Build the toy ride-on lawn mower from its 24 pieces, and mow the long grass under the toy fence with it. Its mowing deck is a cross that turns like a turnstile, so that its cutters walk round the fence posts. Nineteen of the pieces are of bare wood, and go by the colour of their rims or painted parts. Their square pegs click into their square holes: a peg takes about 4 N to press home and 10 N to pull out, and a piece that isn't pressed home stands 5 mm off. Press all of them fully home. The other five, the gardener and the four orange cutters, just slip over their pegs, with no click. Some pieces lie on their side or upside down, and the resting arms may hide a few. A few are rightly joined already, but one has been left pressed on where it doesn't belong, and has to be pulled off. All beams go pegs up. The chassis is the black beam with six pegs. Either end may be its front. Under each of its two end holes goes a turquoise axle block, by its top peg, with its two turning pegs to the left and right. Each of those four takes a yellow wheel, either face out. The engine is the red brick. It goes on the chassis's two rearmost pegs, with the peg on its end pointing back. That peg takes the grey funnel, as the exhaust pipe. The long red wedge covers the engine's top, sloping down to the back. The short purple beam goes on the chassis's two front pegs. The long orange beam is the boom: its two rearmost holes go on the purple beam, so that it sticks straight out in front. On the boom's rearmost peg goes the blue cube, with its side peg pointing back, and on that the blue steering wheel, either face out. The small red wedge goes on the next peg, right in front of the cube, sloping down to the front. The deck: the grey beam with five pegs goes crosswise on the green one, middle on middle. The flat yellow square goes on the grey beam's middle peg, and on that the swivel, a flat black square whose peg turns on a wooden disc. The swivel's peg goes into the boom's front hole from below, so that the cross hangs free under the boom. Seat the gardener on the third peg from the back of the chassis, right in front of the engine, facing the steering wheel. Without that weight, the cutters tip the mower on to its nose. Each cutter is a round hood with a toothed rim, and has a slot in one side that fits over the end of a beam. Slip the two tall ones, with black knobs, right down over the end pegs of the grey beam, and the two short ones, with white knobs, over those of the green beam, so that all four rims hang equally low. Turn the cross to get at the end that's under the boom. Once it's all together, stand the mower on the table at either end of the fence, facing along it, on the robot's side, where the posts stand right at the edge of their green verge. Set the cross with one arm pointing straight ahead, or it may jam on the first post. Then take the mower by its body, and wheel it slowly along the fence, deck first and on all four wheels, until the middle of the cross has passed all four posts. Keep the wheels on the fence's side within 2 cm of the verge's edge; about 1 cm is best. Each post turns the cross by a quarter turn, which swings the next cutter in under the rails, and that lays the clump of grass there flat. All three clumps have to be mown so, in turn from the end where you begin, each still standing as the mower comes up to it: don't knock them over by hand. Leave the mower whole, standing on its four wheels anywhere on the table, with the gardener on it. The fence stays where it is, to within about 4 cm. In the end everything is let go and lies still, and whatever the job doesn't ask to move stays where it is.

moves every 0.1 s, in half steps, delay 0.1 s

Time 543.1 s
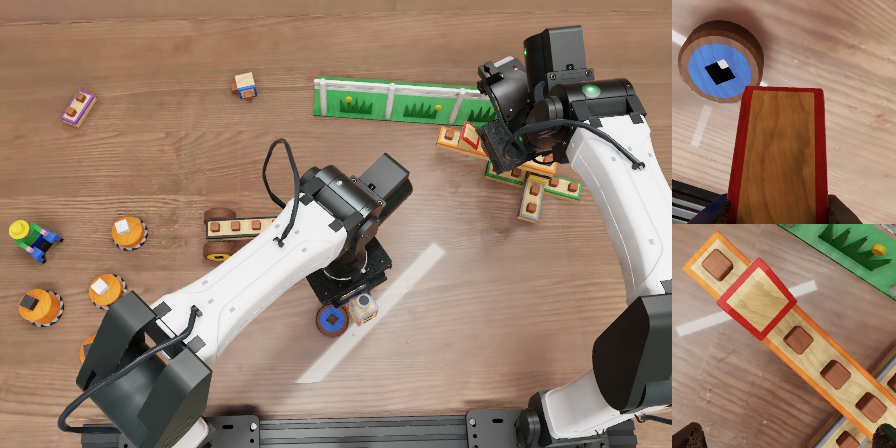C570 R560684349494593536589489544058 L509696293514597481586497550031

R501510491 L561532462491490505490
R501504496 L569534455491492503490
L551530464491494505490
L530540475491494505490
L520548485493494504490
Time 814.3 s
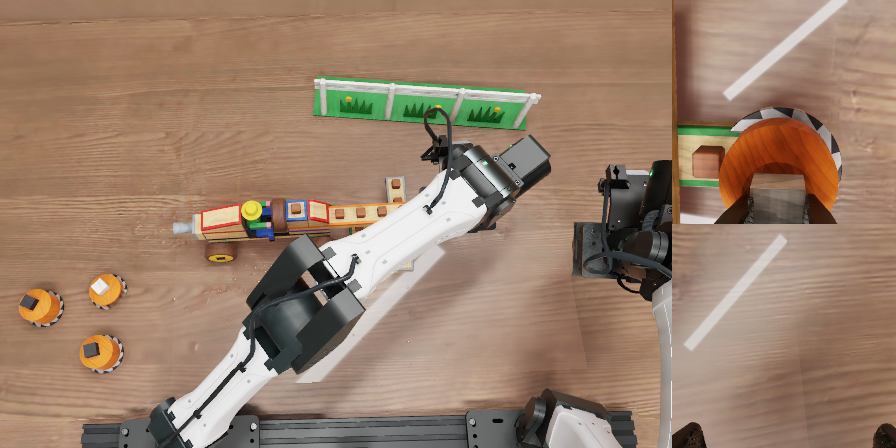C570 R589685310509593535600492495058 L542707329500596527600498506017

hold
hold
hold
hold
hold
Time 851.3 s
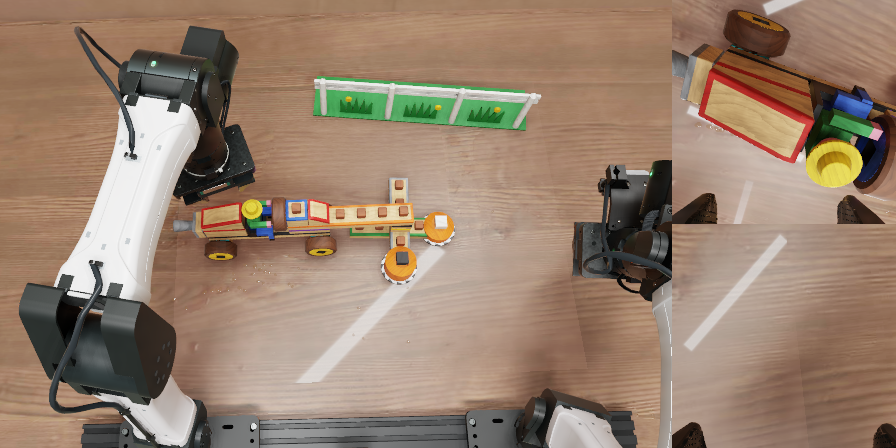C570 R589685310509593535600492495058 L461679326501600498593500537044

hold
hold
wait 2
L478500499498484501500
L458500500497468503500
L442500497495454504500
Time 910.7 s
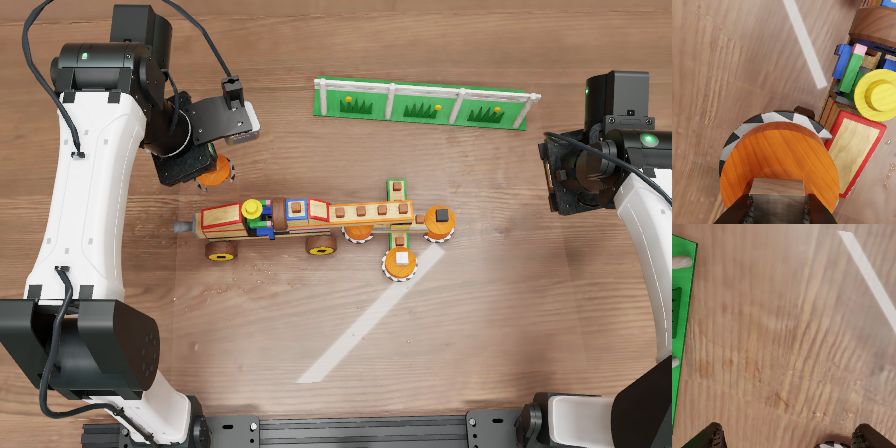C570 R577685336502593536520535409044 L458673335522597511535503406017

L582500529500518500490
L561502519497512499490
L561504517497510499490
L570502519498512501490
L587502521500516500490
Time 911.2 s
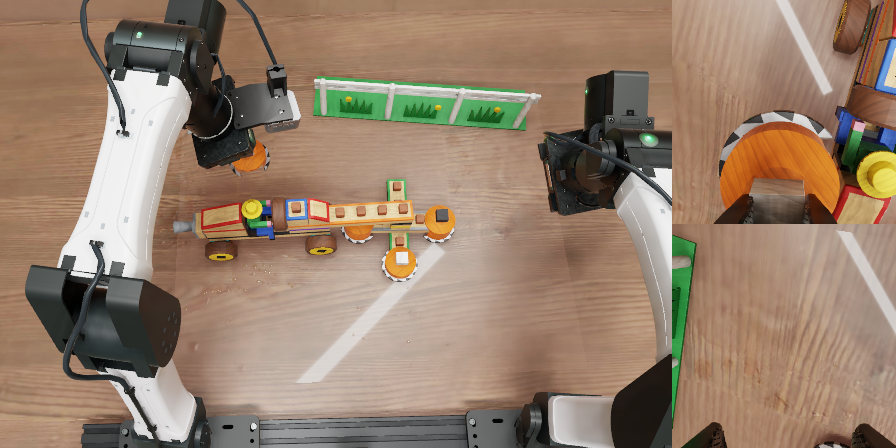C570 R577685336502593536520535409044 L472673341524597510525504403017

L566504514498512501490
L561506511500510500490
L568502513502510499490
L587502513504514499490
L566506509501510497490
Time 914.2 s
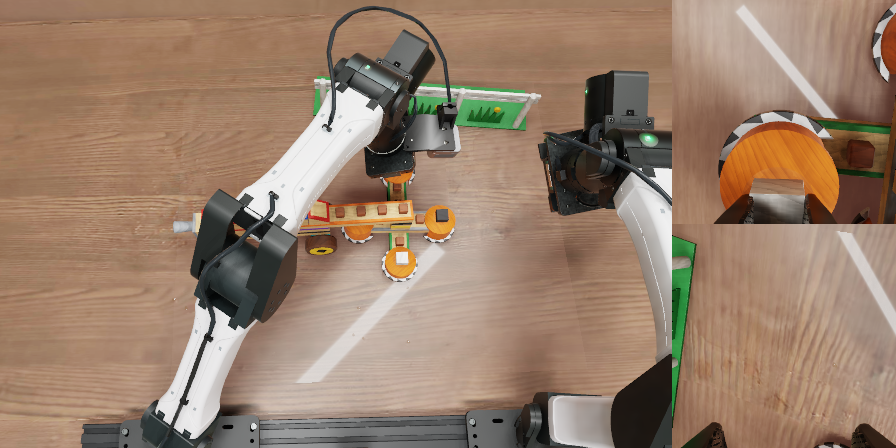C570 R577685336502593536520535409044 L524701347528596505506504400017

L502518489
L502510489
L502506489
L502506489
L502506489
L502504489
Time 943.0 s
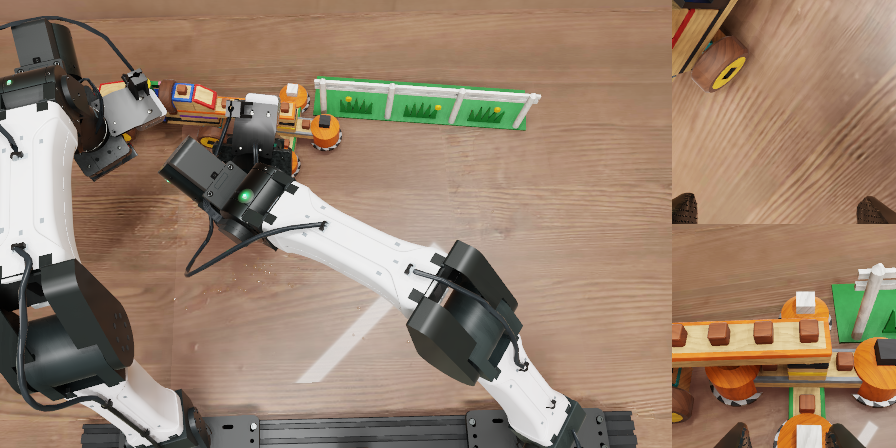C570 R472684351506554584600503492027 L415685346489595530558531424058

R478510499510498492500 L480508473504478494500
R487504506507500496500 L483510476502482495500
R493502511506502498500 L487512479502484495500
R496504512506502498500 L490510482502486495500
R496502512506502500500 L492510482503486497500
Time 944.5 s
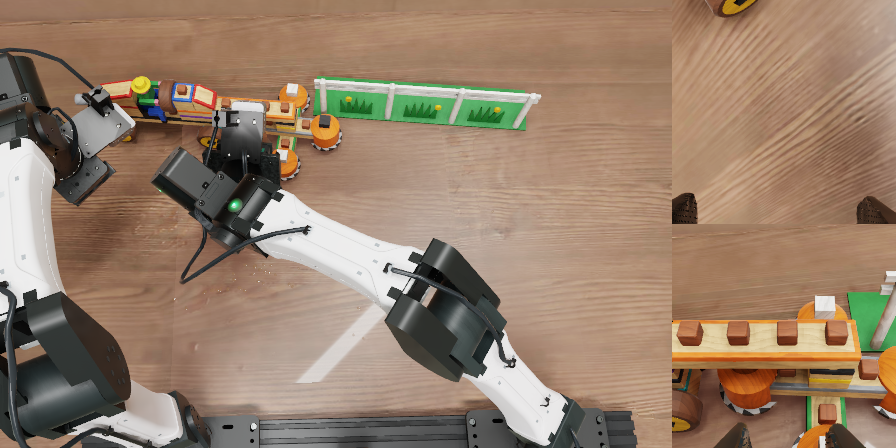C570 R470687353506551586600500493027 L409685339485593533570533437058

R499496503 L503508497
R499494503 L504506499
R498494501
R498494501
R498496501
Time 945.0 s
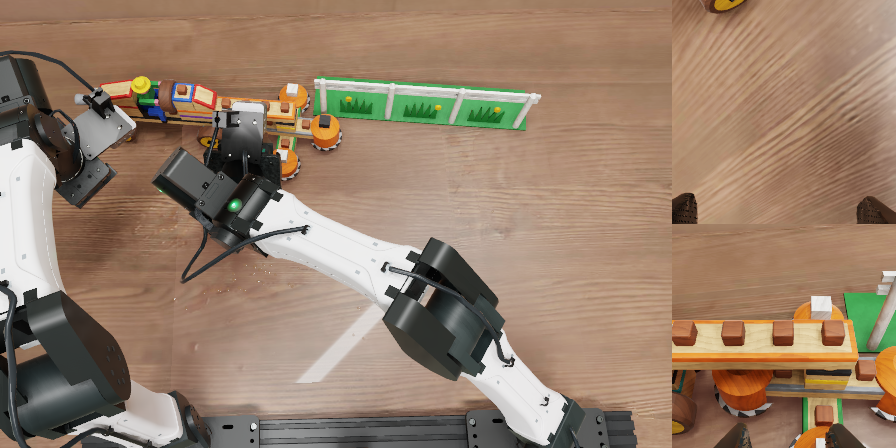C570 R470688353507550586600500492027 L409686338486594532571532438058

R498496501
hold
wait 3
R502508525
R502518548
R507532570
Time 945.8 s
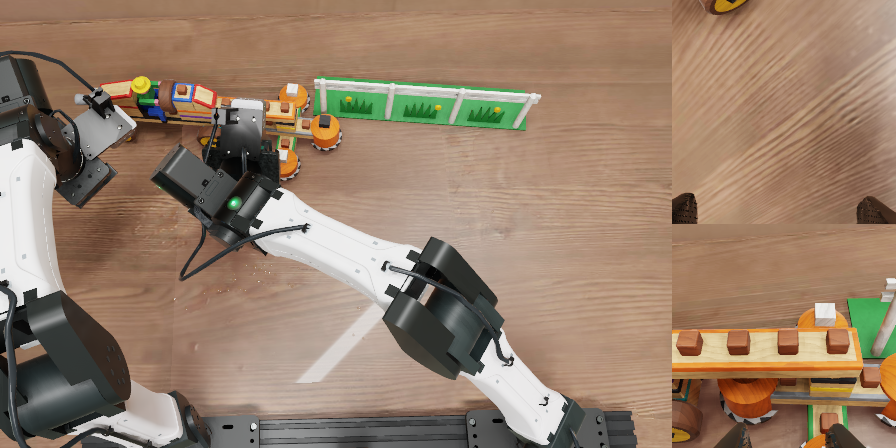C570 R469687357507548587600502491027 L409686339486594532571532438058

R509542575496500495500
R504542566494498496500
R497538552495494498500
R494534538496492499500
R492528526496492499500
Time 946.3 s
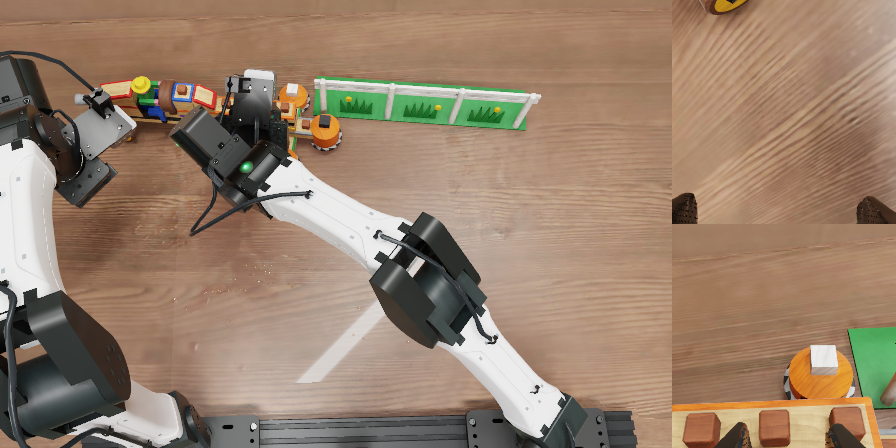C570 R472694371509548587599501489027 L409686339486594532571532438058

R493526522496494499500
R493522517496494499500
R493520517498494501500
R494518515498494501500
R496518512496496499500
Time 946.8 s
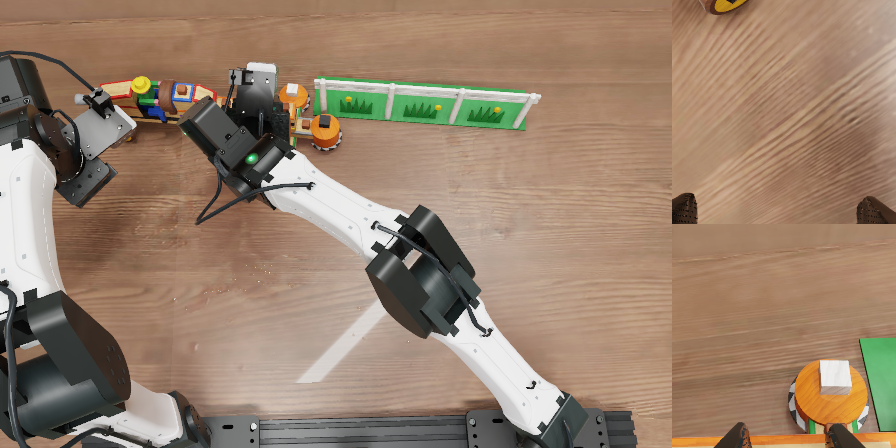C570 R472697376508548587600500490027 L409686339486594532571532438058

R496516506496496499500
R494512500496496499500
R490510491496494499500
R487510487496494499500
R485510482496494499500
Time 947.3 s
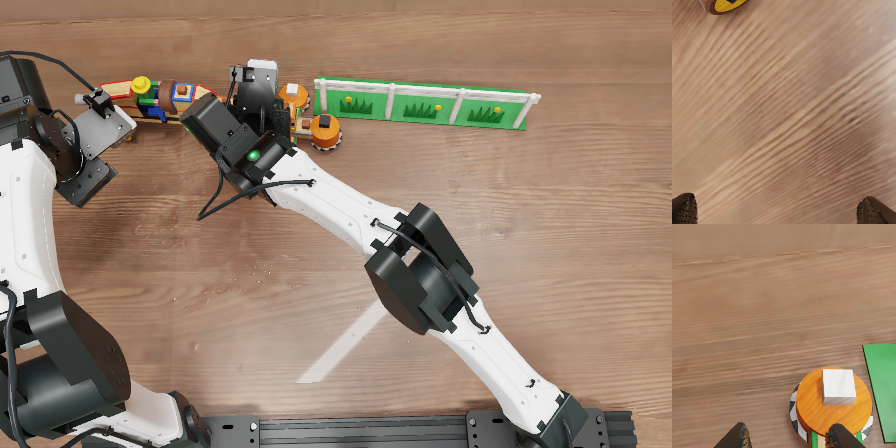C570 R472697377508548587600500491027 L409686339486594532571532438058

R486510484496494499500
R491510486496494499500
R491510486496494499500
R491510486496494499500
R493512485493494498500
R492512484493494498500
R493508485496496499500
R494502487
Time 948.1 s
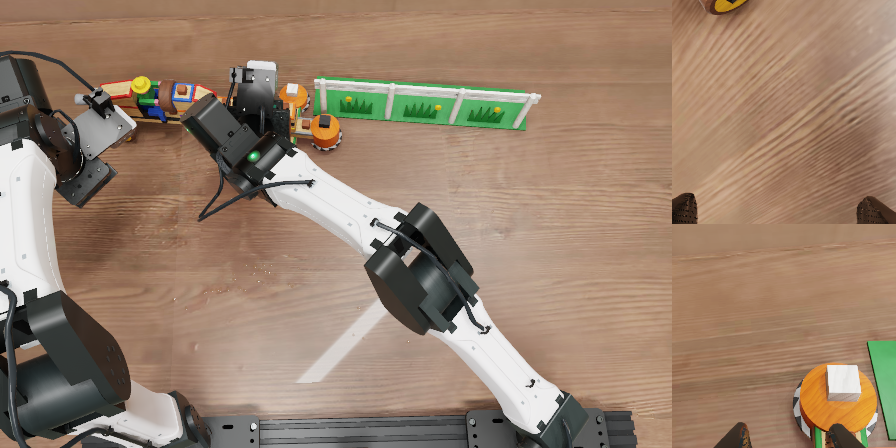C570 R471699377507549587600500492027 L409686339486594532571532438058

R493494492
R496492493
R496492493
R496490495
R497490499
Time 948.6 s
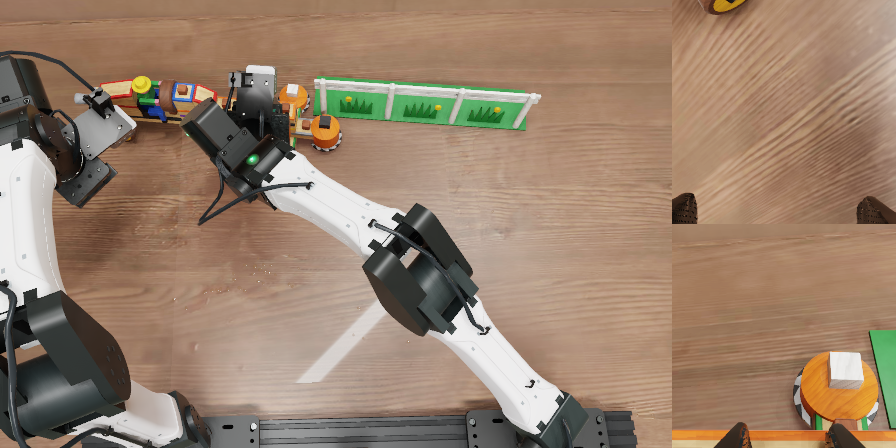C570 R471700375507550586600499493027 L409686339486594532571532438058

R500490500
R501490502
R501492502501500502474
R501492502501500502474
R501492502501500502488
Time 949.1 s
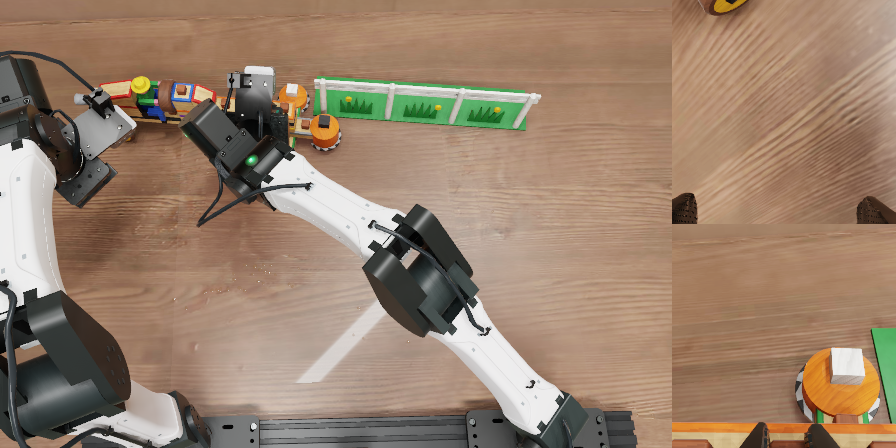C570 R471700375506550586600499493014 L409686339486594533571532438058

R501492502501500502488
R501494502501500502488
R501494502
R501494502
R501494502
R501494502
R499494503
R499494503
R499494503
R499494503
R499494503
R499494503
R499494503
R499494503
R499494503
R499494503
R498494501
R498494501
R498494501
R501494502
R499494503
R498494501
R498494501
R498494501
R501494502
R498494501
R498494501
R515494501503502501490
R530492502504504501490
R542484500504506501490
R550476498505510502490
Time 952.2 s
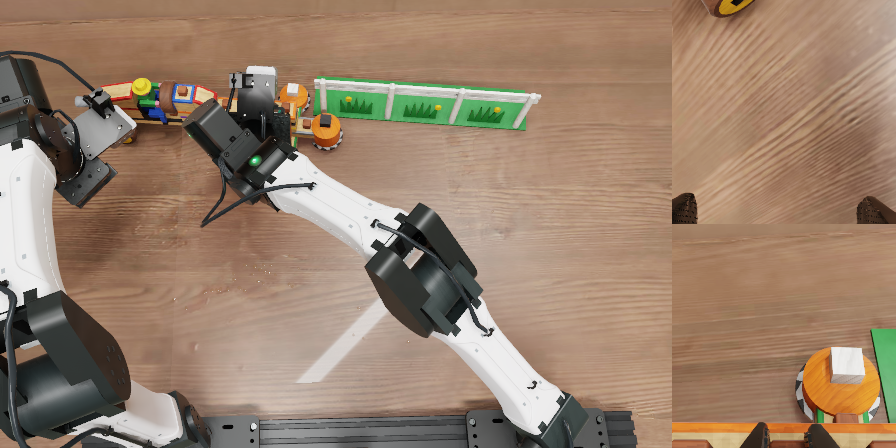C570 R472700375505551586600499495014 L409686339486594533571532438058

R552476497508510504490
R552478497510510503490
R552478499508510504490
R554476498507510502490
R555476500507510502490
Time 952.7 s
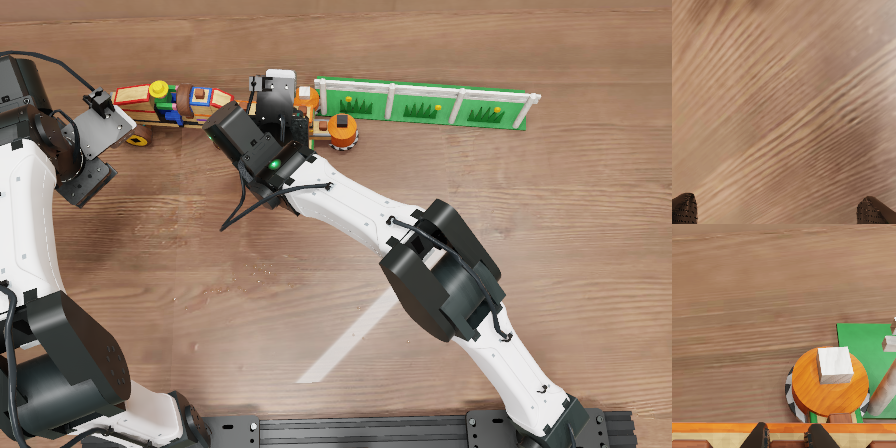C570 R480700373506551586600500494014 L409686339486594533571532438058

R555478500507510502490
R555478500510510503490
R557480500510510503490
R558480502507510502490
R558478502507510502490
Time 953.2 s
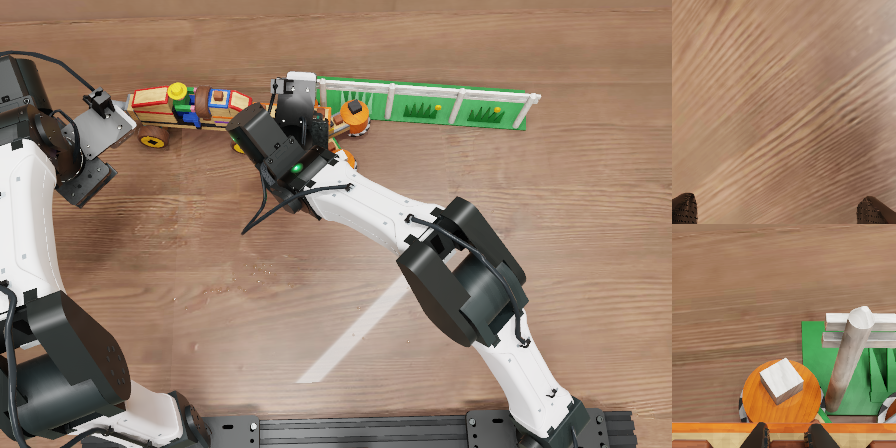C570 R487700372506551586600500493014 L409686339486594533571532438058

R558478502509508501490
R558480502510508503490
R558480502507508502490
R558480502507508502490
R556482502508508504490
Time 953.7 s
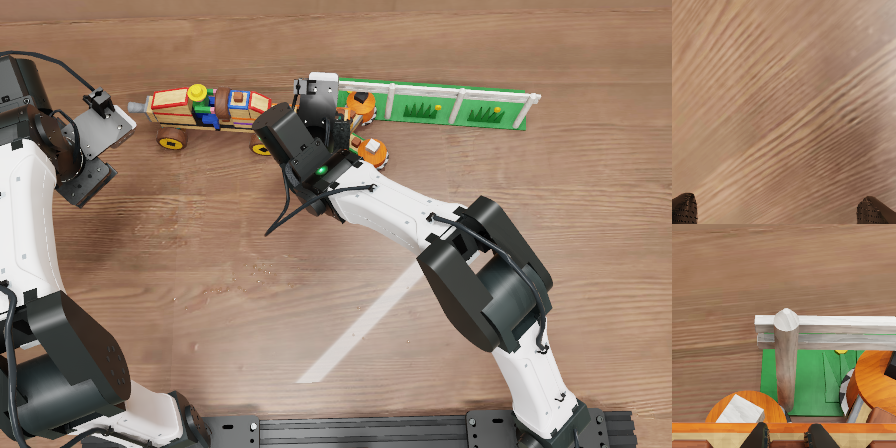C570 R495699372506551586600499494014 L409686339486594533571532438058

R555484500508508504490
R555484500508510504490
R555482500508510504490
R555484500508508504490
R557484500508508504490
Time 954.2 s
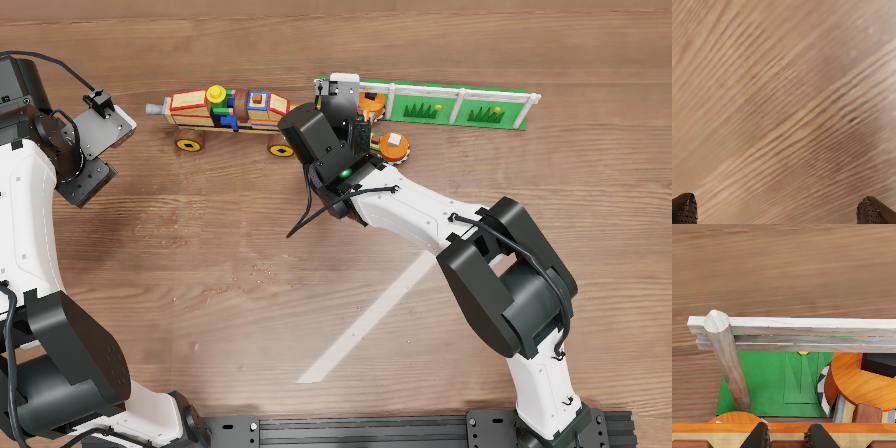C570 R502699372505551586600499494014 L409686339486594533571532438058

R557484500508508504490
R557484500508508504490
R554484498508508504490
R554486498508508504490
R554486498508508504490
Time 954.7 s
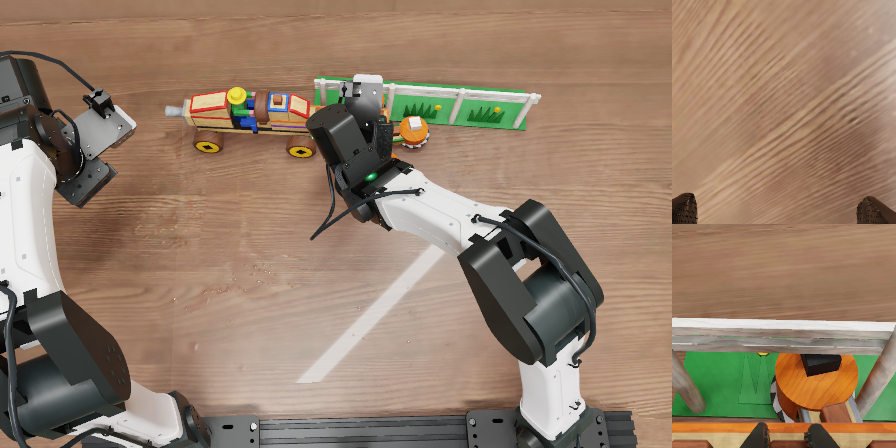C570 R510699371505551586600499495014 L409686339486594533571532438058

R554486498508508504490
R554486498508508504490
R552486499508508504490
R552488499506508504490
R552488499506508504490
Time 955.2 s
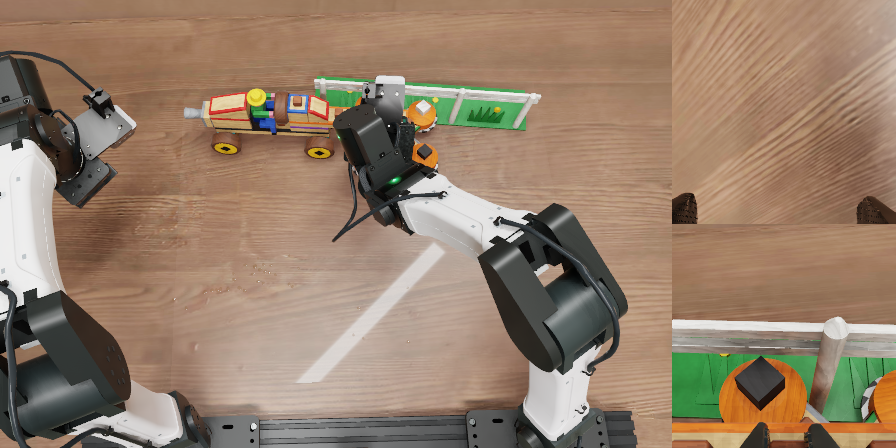C570 R518699371505551586600499495014 L409686339486594533571532438058

R554488497508508504490
R554488497508508504490
R554490497506508504490
R552490499506508504490
R552490497506508504490
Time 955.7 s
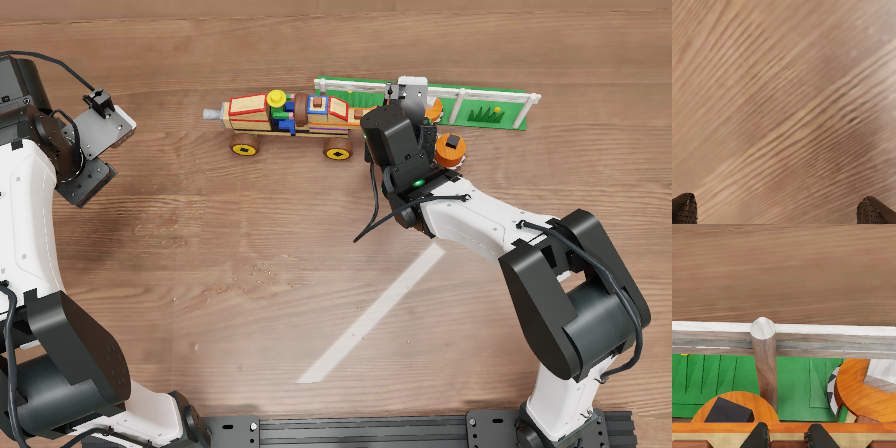C570 R526698370505551586600498495014 L409686339486594533571532438058

R552490497508508504490
R552490497508508504490
R552492497506508506490
R554492497506508504490
R554492497506508504490
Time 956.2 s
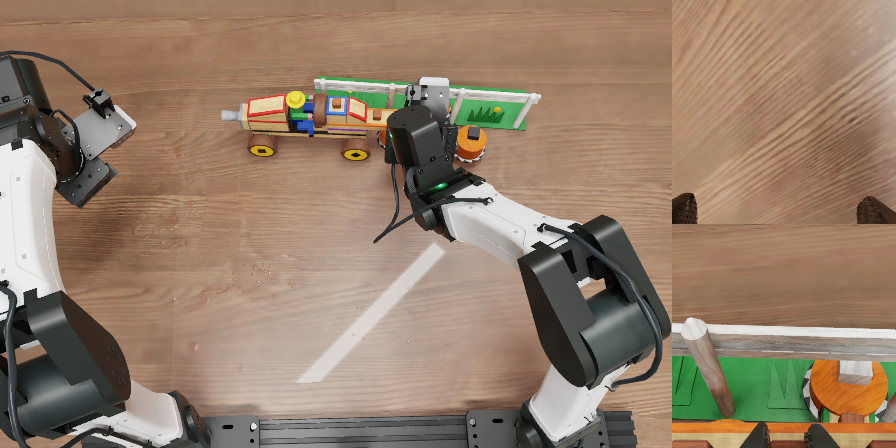C570 R534698370505551586600498495014 L409686339486594533571532438058

R552492497508508504490
R551492495508506506490
R551492495506508504490
R551492495506508504490
R549492496506506504490
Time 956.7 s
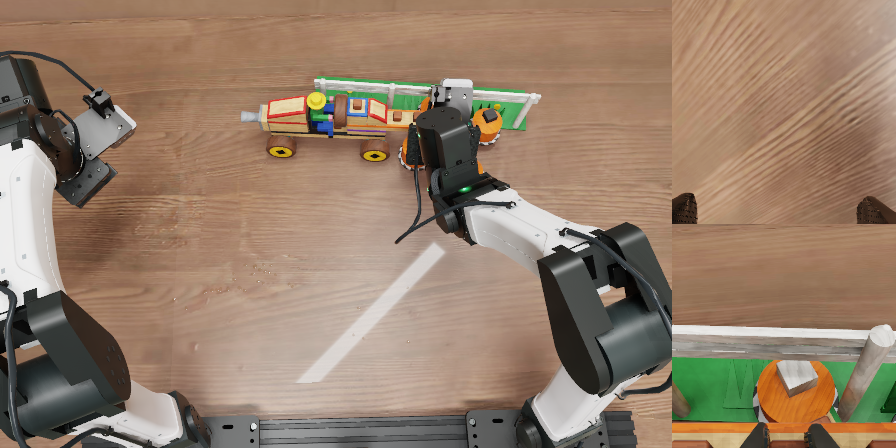C570 R541698369505550586600498495014 L409686339486594533571532438058

R551494495506506506490
R551494495506506506490
R549492496506506504490
R552492497506508504490
R552492497508508504490
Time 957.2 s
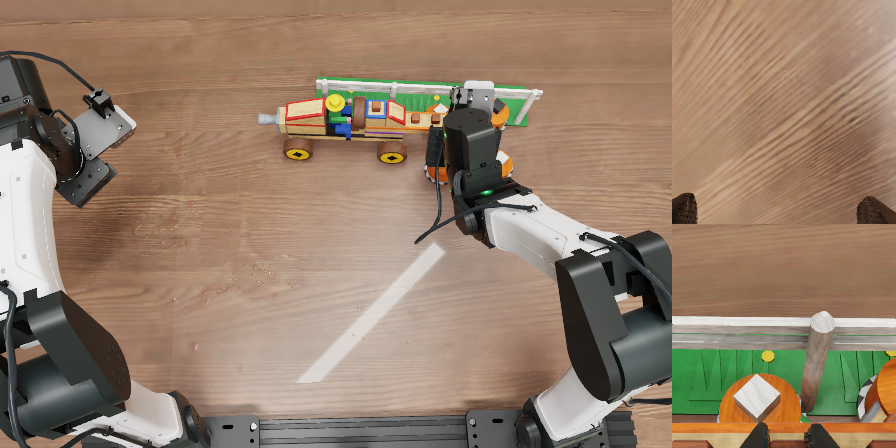C570 R549698368505551586600498496014 L409686339486594533571532438058

R554492497508506504490
R554492497508506504490
R554492497508506504490
R549490496508506504490
R547490497505506502490
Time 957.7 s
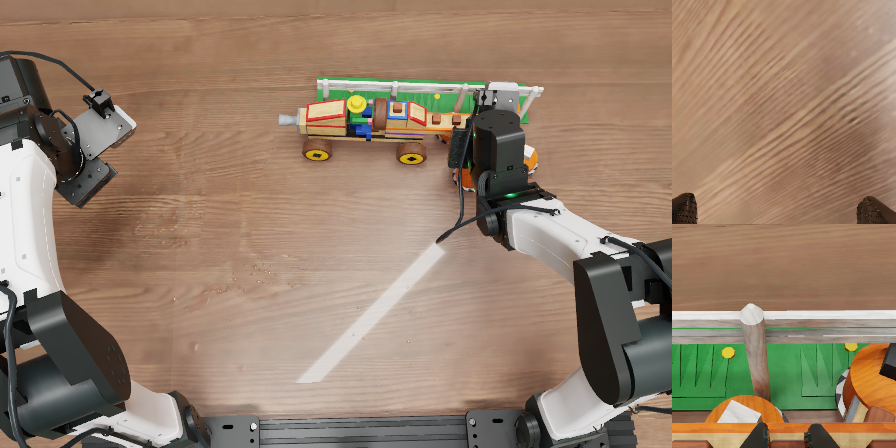C570 R557698368505550586600498496014 L409686339486594533571532438058

R549492496505506502490
R549492496508506504490
R551494493508506504490
R549492494506506504490
R547492495505506502490
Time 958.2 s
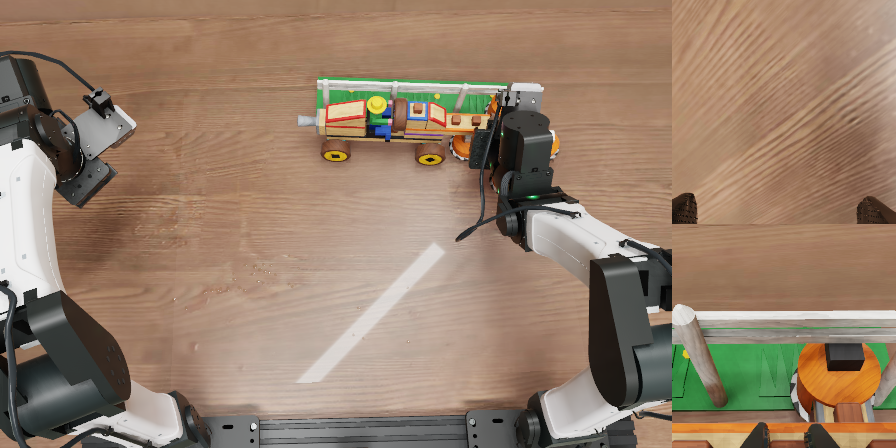C570 R565698368505550586600498495014 L409686339486594533571532438058

R547492495508506504490
R546492493508506504490
R546494493506506504490
R547492495505504502490
R542496494505504502490
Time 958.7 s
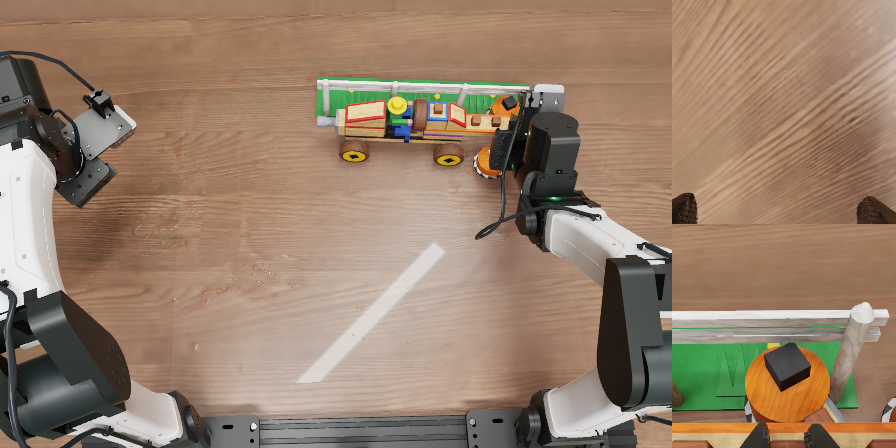C570 R573698367505550586600498495013 L409686339486594533571532438058

R539502491503504503490
R533506491502504506490
R522506490502504506490
R518508492501504504490
R520510491501504504490
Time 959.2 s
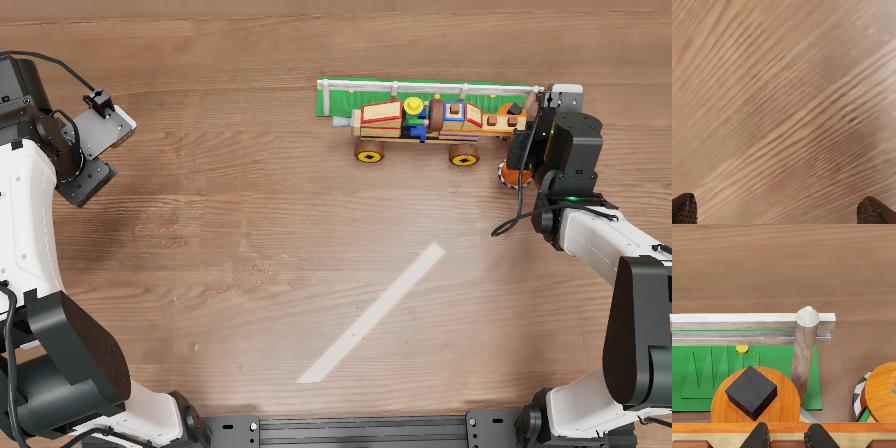C570 R578698367506550586600498495013 L409686339486594533571532438058

R524512490499504504490
R523516488499504504490
R521516488499504504490
R515516489499504504490
R511514490
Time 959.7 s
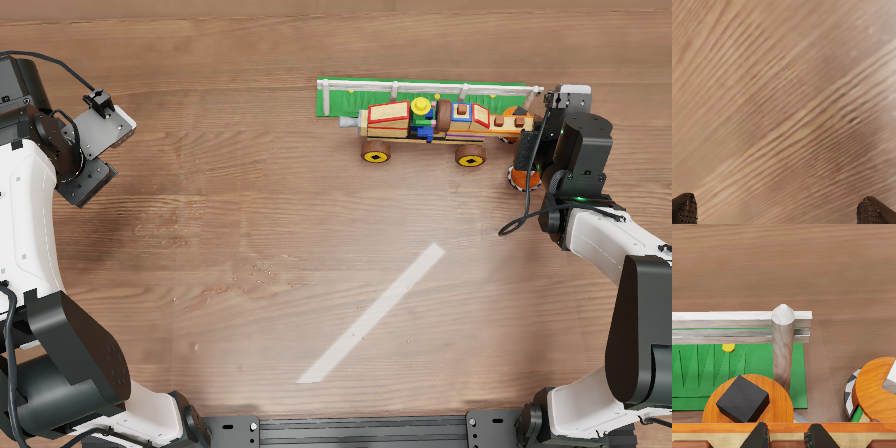C570 R581698367506550586600498494013 L409686339486594533571532438058

R508516491
R508514491
R506514492
R504512492
R501508496
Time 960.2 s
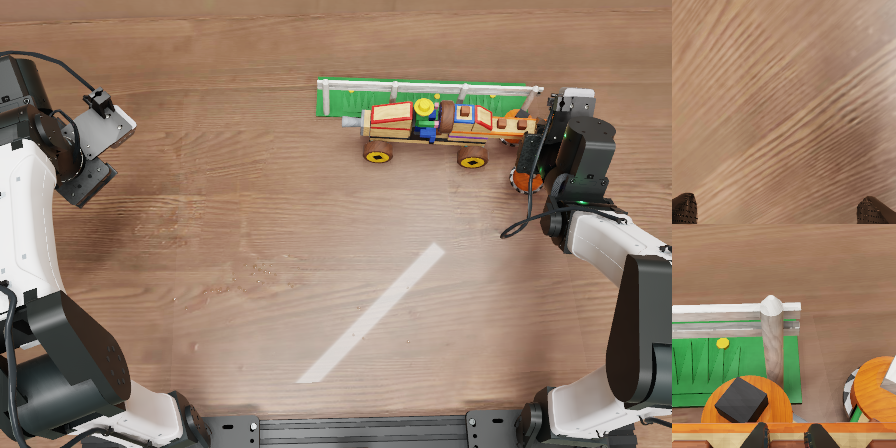C570 R581699366506550586600499493013 L409686339486594533571532438058

R499506498
R500504500
R500504500
R500504500
R500504500
hold
R500504500
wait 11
R500504500500500500514
R500504500500500500513
R499504498498500501510
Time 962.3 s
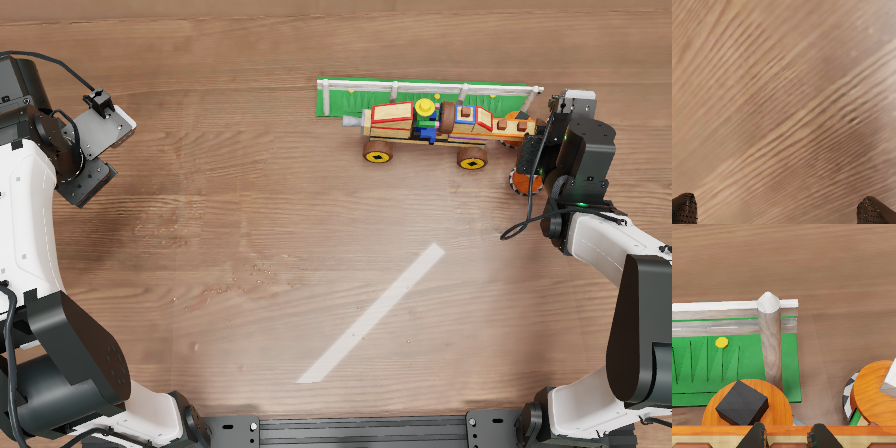C570 R582697367507547588600500493025 L409686339486593533571532438058

R499518492492500501500
R499516492492500501500
R499510496
R499506498
hold
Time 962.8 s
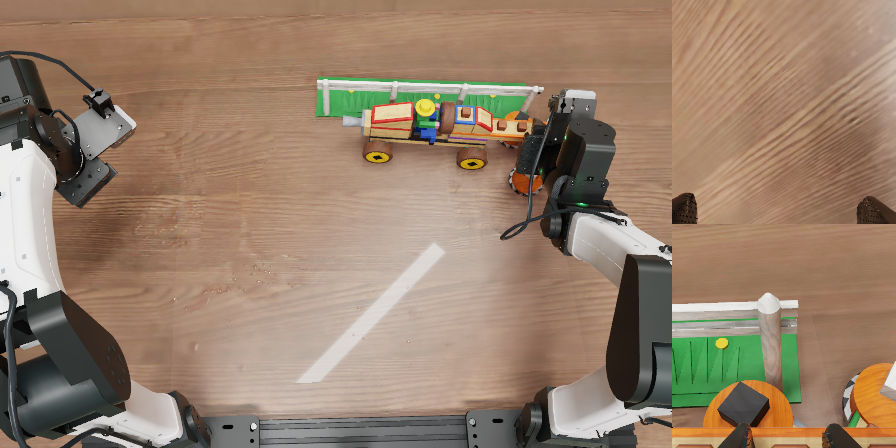C570 R582699366506550587600500493025 L409686339486593533571532438058

R498498488
R498492475
R493480462
R490472453498498501500
R482458466492496501540
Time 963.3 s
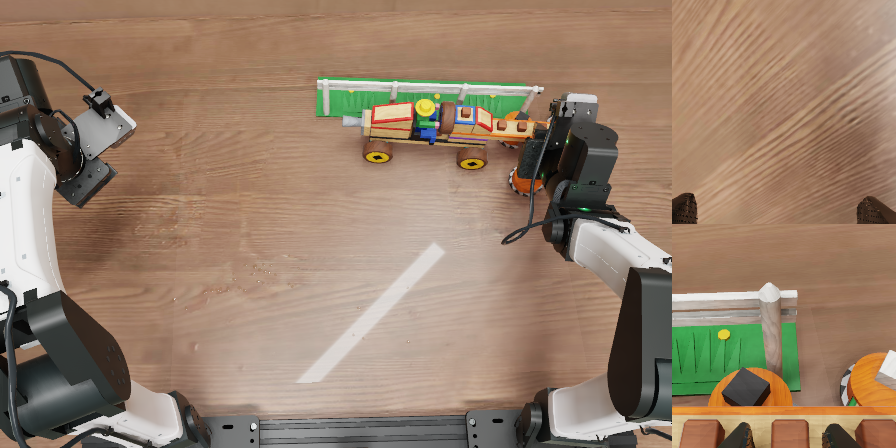C570 R581697361506551586600500493025 L409686339486593533571532438058

R472444480487494500540
R445416506483486499524
R421384529485478501507
R407372536485474499500
R402380533483474499500
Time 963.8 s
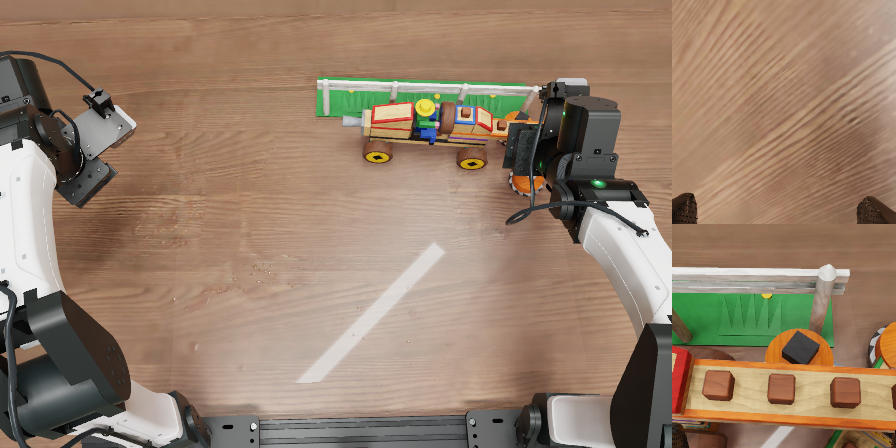C570 R571685359499569572600500502070 L409686339486593533571532438058

R398394530480474498500
R400414528476474498500
R414434525478476497500
R426444525484480497500
R453470518493488498500
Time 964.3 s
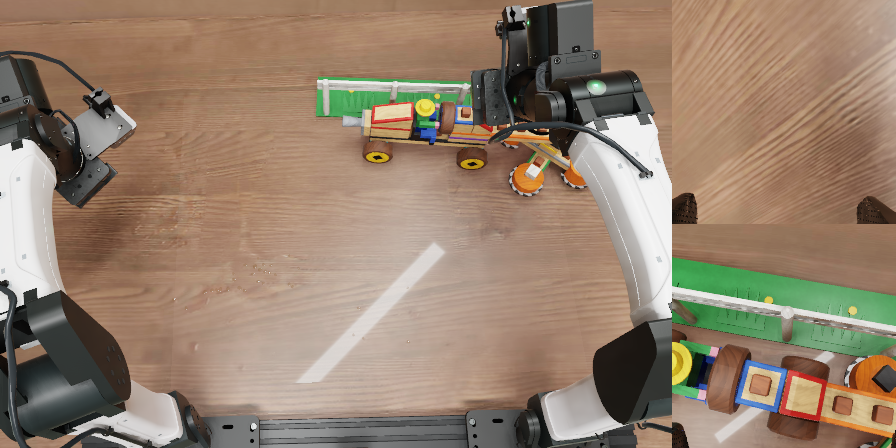C570 R553665362490581557598500518070 L409686339486593533571532438058

R473488513498492501500
R487502506
R491506505
R491506505
R491506505
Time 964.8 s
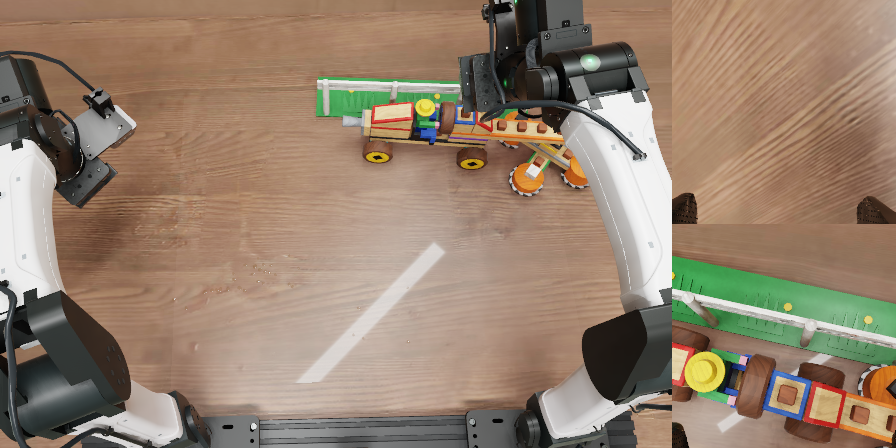C570 R550663363489582557598500520070 L409686339486593533571532438058

R493506504
R494502502
R494500500
R496498499
hold
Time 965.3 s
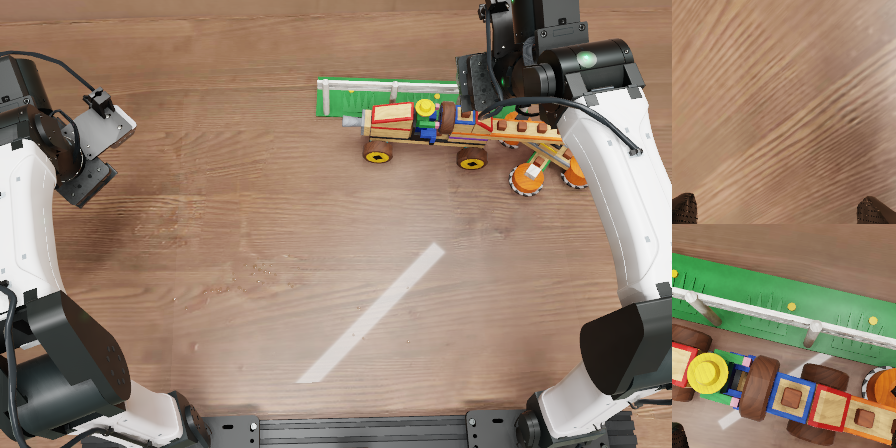C570 R549664363488582556598500521070 L409686339486593533571532438058

hold
hold
hold
hold
hold
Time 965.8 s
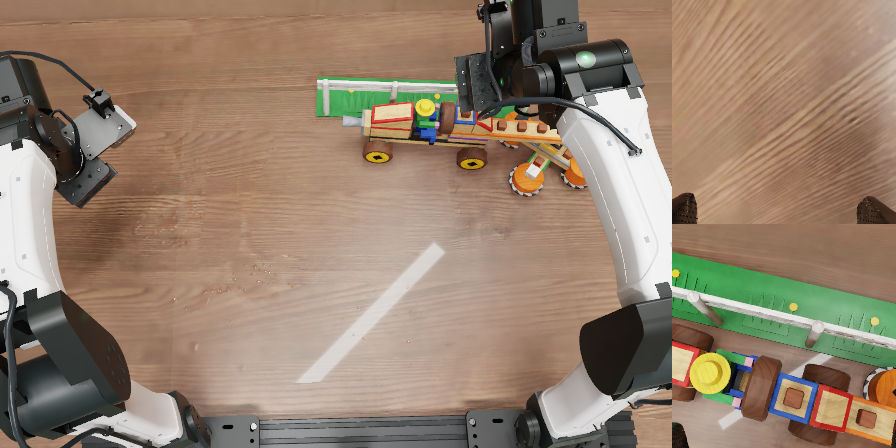C570 R549664363488582556598500521070 L409686339486593533571532438058

hold
hold
hold
hold
hold
